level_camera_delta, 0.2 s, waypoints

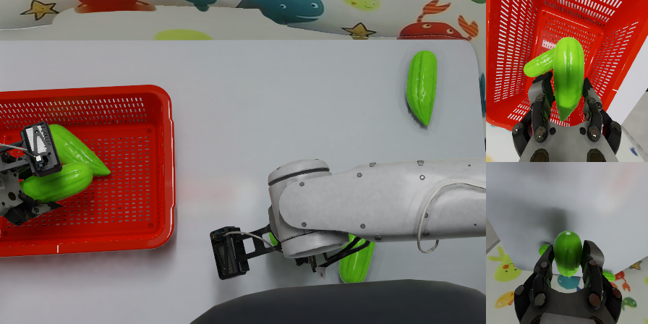R 75 926 110, 0 100 0, -24 0 97, 52. L -300 909 176, 46 87 19, 38 0 -93, 52. Camera 1026, 0 97 23, 100 0 0

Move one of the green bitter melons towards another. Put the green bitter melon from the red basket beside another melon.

R479499509501535500460 L500501499500500500459
